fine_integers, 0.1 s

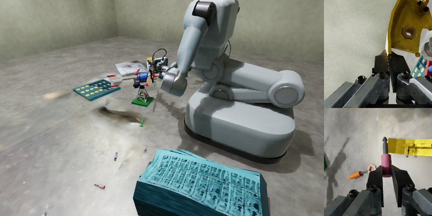R 306 -482 164, 53 37 -76, -24 -80 -55, 13. L 445 10 382, 94 -32 11, -3 -38 -92, 3. Camera -277 1069 770, 41 -73 -54, -87 -49 1
30555,-48222,16441,-24992,5313,-6396,1259,44504,992,38186,-12813,12136,-17795,292

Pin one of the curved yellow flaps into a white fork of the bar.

30997,-46403,17478,-24606,5282,-6262,0,44506,998,38185,-12802,12151,-17773,0
